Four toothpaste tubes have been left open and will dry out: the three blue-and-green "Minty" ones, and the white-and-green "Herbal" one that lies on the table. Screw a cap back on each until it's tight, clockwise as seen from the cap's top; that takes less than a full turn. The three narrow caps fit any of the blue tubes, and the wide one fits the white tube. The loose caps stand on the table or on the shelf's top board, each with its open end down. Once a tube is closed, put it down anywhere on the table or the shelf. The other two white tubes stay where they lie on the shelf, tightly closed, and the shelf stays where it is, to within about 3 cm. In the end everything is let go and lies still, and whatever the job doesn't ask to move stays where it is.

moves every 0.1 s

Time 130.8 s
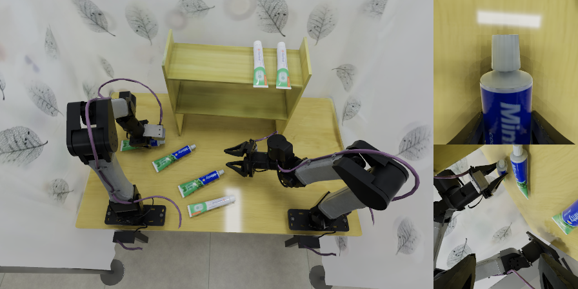C562 R507696340407532521516582446049 L431726368523597499505498400036

L500500501501500500530
L500499501501500500523
hold
L500498501
L500497501
L500490501
L499483501
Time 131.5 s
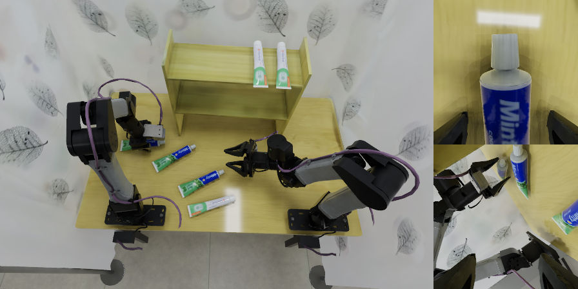C562 R507696340407532521516582446049 L431725368523597498505497400062

L498465501
L497447503
L498441505
L500444500
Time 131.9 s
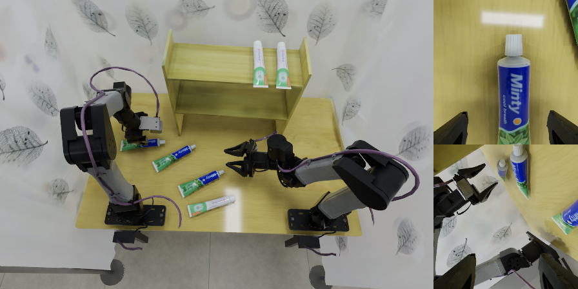C562 R507696340407532521516582446049 L430712370523597502506501400062

L501461494
L502473491496500499500
L501483492497500499500
L501488496
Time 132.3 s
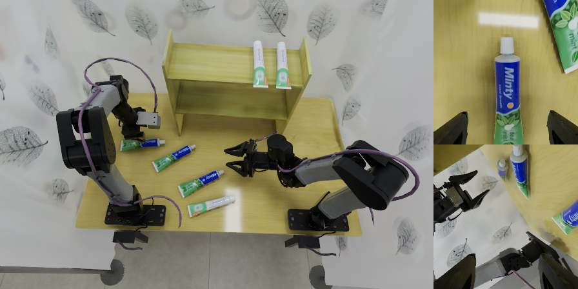C562 R507696340407532521516582446049 L430706368523597498506497400062

L501490499
L501490501
L501490503
L501490503
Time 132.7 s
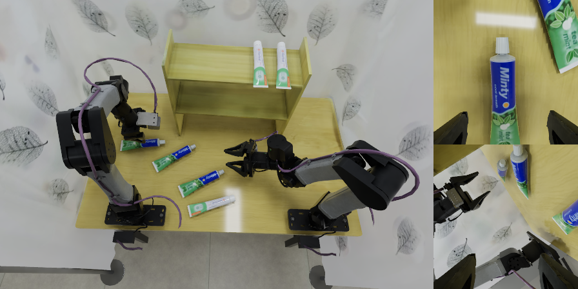C562 R507696340407531521516582446049 L430706368523597497506496400062

L501491503
L501494502
L501497501
hold
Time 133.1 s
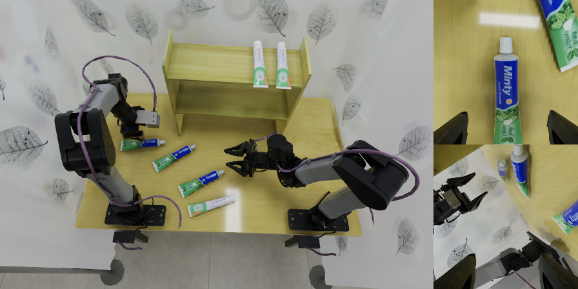C562 R507696340407531521516582446049 L430704368523597499506498400062

hold
hold
hold
hold
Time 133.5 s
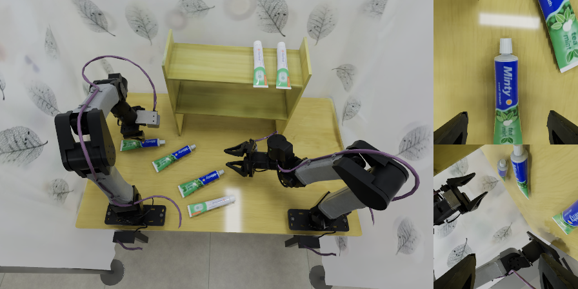C562 R507696340407531521516582446049 L431703368523597499506498400062

hold
hold
hold
hold
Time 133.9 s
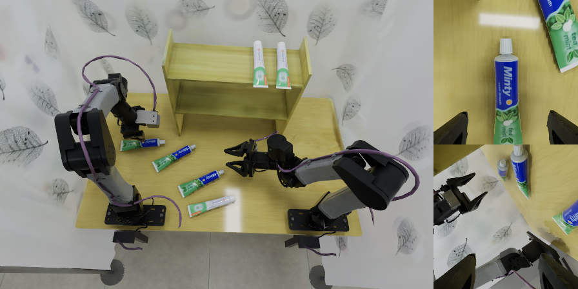C562 R507696340407531521516582446049 L431703368523597499506498400062

hold
hold
hold
hold
